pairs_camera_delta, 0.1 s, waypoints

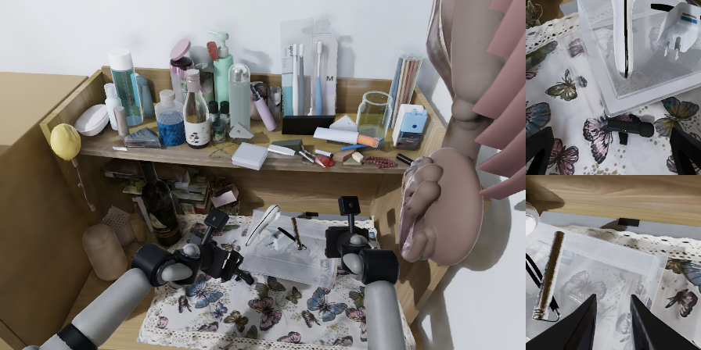R 179 151 855, -19 -7 98, 98 0 19, 25. L -91 193 828, 45 13 88, 83 31 -47, 85. Camera 803, 2 -76 -65

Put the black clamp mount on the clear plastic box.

R: position x=+30 y=+8 z=+0 rotation rx=+3.0 ry=-1.1 rz=+1.9 grip=+1 | L: position x=+14 y=+18 z=+7 rotation rx=-2.1 ry=-0.5 rz=+4.1 grip=+1
